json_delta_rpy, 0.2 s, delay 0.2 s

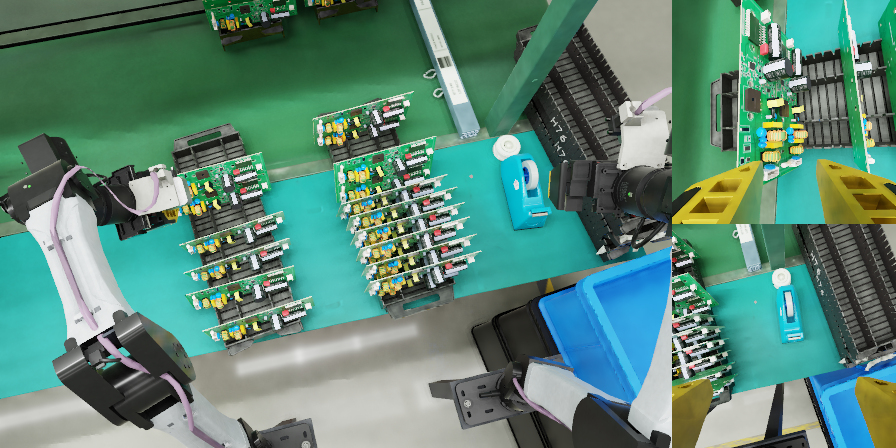R 252 -335 308, 46 -10 -88, -23 -97 0, 94. L 430 271 162, 27 -53 -80, -96 -6 -28, 33. Camera 80 71 939, 30 -7 -95, -23 -97 0

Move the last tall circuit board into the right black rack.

{"left": {"position": {"x": 10.0, "y": 0.8, "z": 0.9}, "rotation": {"roll": -0.4, "pitch": -0.4, "yaw": -0.2}, "grip": 0.36}}
